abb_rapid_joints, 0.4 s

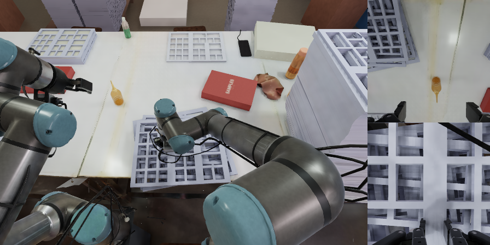R joints 118 -84 122 -128 -90 24, 338 49 95, 0 0 -100, -7 100 0, 29. L joints 73 -126 111 -104 -81 -15, 377 348 442, 50 1 -87, -1 100 0, 88. Camera -81 -32 933, 56 2 -83, 2 -100 -1
T_ROB_R: MoveAbsJ [117.7,-83.8,121.8,-127.7,-90.2,24.3], vmax, fine, tool0;
T_ROB_R: g_MoveTo 28.6;
T_ROB_L: MoveAbsJ [73.3,-126.1,110.9,-103.7,-81.3,-14.8], vmax, fine, tool0;
T_ROB_L: g_MoveTo 87.5;

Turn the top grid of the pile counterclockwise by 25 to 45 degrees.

T_ROB_R: MoveAbsJ [118.0,-86.2,124.1,-127.8,-90.3,-0.6], vmax, fine, tool0;
T_ROB_R: g_MoveTo 0.3;
